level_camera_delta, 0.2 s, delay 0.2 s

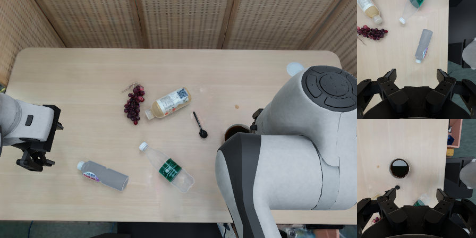R 186 581 140, 2 100 1, -3 1 -100, 85. L -316 609 158, 7 100 -1, -7 0 -100, 85. Camera 894, 0 94 35, 100 0 0

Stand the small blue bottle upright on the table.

L517640482492524464500
